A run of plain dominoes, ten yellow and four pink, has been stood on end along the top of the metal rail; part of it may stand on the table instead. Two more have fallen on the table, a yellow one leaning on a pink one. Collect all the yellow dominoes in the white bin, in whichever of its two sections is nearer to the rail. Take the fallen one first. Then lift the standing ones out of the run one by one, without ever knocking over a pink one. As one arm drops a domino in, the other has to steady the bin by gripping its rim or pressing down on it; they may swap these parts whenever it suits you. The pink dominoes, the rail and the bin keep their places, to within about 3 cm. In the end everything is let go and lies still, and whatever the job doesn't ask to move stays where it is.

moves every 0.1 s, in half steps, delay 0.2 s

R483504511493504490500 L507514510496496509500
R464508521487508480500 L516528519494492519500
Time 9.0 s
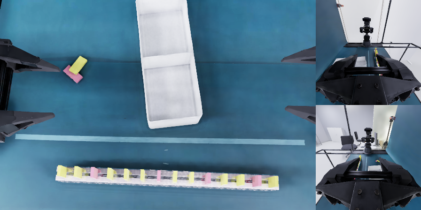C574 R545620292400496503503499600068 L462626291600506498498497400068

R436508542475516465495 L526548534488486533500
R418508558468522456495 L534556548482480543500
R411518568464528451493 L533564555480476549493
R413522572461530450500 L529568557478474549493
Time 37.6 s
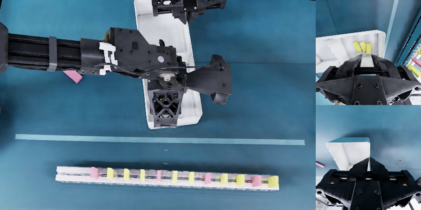C574 R516685353501600501599499511002 L502684305499600500501500400032

R501504497 L462392427500508482505
R501506497 L442426388499510476505
R501506497 L427462362499512476506
R501504497 L420478357499514476500
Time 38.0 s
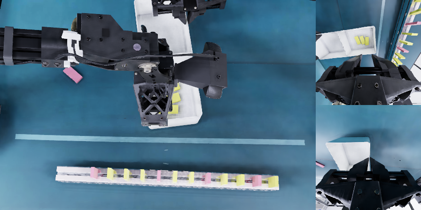C574 R516685353501600501599499511002 L496665297510599501499501400036

R501504497 L422488369500512478505
R501504497 L426494378500512478500
R499504498 L444526409500510487500
R501504497 L460556435501508493500
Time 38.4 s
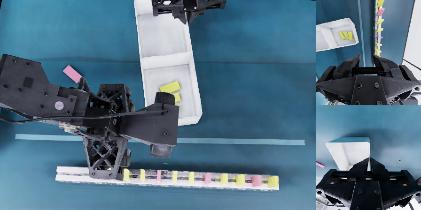C574 R516685353501600501599499511002 L483660273526597498493500400042

R499504498 L480582470
R501504497 L493590486
R501504497 L497582495
R501504497 L497570495
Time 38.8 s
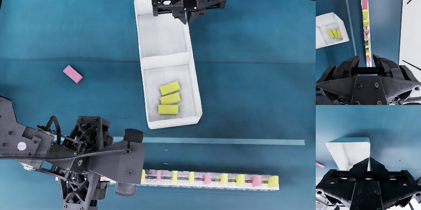C574 R516685353501600501599499511002 L478669265532595496490499400042

R502504499 L497548495503502505500
R501504497 L495534496503502505500
R501504497 L495526496503502505500
R501504497 L495524496503502505500
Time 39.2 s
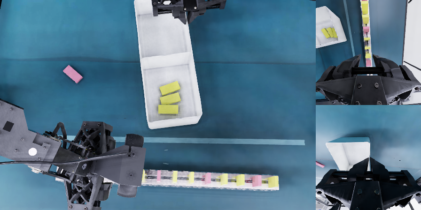C574 R516685353501600501599499511002 L478674265532595496490500400042

R502504499 L495524496503502505500
R499504498 L495524496503500505500
R501506497 L498518496
R501504497 L498510496
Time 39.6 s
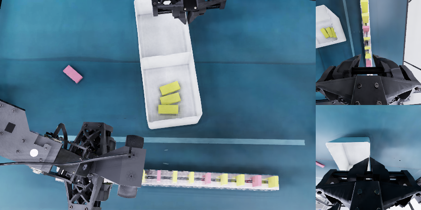C574 R516685353501600501599499511002 L478676265531595497490500400042

R501504497 L499504498
R501504497
R501504497
R501504497
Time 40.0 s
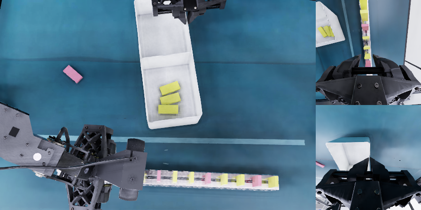C574 R516685353501600501599499511002 L477677265530595498490501400042

R501504497
R501504497
R501504497 L501498502500500500460
R501504497 L500500500500500500460
R501504497 L502500499500500500473
R501504497 L500500500500502500482
R501504497 L502498499500500500482
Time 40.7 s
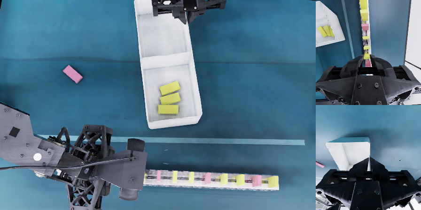C574 R516685353501600501599499511002 L477677265530595498490501400019

R501504497 L502498499500500500482
R501504497 L500472500
R501504497 L500444500
R501504497 L513404516498500501490
R501504497 L524376533498500501490
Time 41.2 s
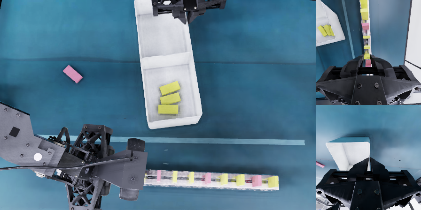C574 R516685353501600501599499511002 L477675265527596499491501400019

R499504498 L546408580499494507490
R501504497 L563448618498492514490
R501504497 L571480639499490521490
R501504497 L571494643500488522490
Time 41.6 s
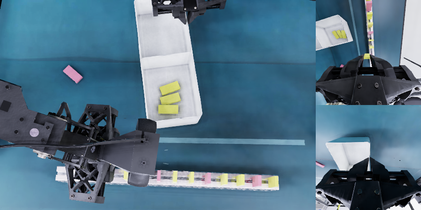C574 R516685353501600501599499511002 L485660279521598499490501400019

R501506497 L571498639499490521490
R501504497 L572498636501492520490
R501506497 L559526611500492518490
R499504498 L546552589500494513490
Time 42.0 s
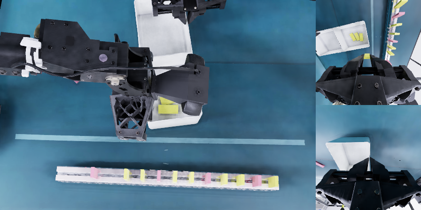C574 R516685353501600501599499511002 L496661300508600500495501400019

R499504498 L526576550501498506490
R499504498 L514590522502498504490
R501504497 L506588508
R501504497 L500588504
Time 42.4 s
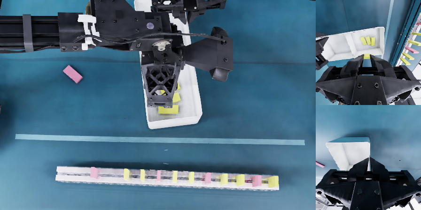C574 R516685353501600501599499511002 L502674311501600501498501400019

R499504498 L498564501498500501490
R501504497 L498542501
R499504498 L496518502
R499504498 L496504502
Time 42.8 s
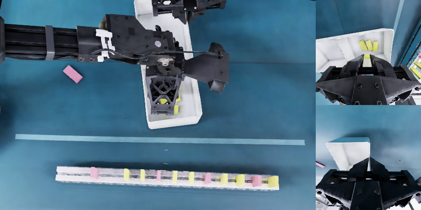C574 R516685353501600501599499511002 L502687311500600501498501400019

R499504498 L496496502
R501506497 L498496501
R499504498 L499494503
R501504497 L499494503
R501504497 L499494503
R499504498 L497496504
R501504497 L499496503
R501504497 L501494502
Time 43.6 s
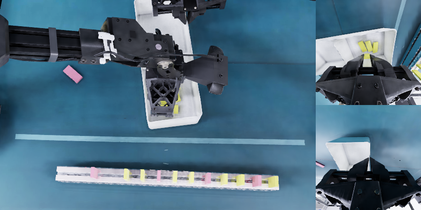C574 R516685353501600501599499511002 L501688311499600500497500400019

R501504497 L501494502
R501504497 L502494499
R501504497 L502494499
R501506497 L502494499
R501504497 L502494499
R499504498 L501496502
R499504498
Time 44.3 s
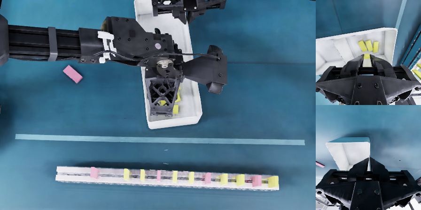C574 R516685353501600501599499511002 L501688312500600500498500400019

R501504497
R501504497
R499504498
R501504497
R501504497 L500498500500500500515
R501504497 L500496500500500500515
R502504499 L500468500502500499512
R499504498 L502440499501500497500
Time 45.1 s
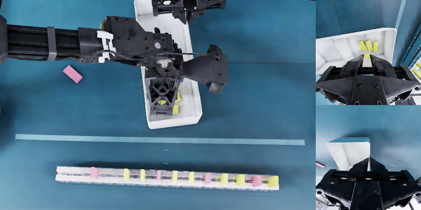C574 R516685353501600501599499511002 L501688312500600500498500400031

R501504497 L497400481501498493500
R502504499 L493374461500498487500
R501504497 L478396414501500479505
R501504497 L467430371501502475505
